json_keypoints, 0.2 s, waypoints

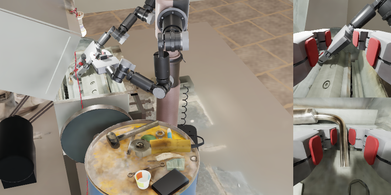R 645 -70 -32, 64 15 -75, 28 -96 4, 32. L 451 26 195, 40 -90 -17, -91 -41 0, 57. Base. Head 14 58. Camera 60 1994 1378, 3 -79 -61, -100 -4 0
{"right": {"points": [568.5, -88.0, 58.4, 638.2, -44.6, -32.9, 652.7, -94.7, -30.7]}, "left": {"points": [402.8, 134.2, 215.5, 416.0, 10.5, 195.4, 486.1, 41.7, 195.4]}, "base": [0.0, 0.0, 0.000], "head": [0.245, 1.012]}

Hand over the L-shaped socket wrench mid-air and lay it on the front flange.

{"right": {"points": [568.9, -88.6, 58.6, 639.9, -49.5, -32.6, 652.0, -91.5, -30.7]}, "left": {"points": [402.8, 134.3, 215.4, 415.9, 10.7, 195.2, 486.0, 41.9, 195.2]}, "head": [0.244, 1.014]}
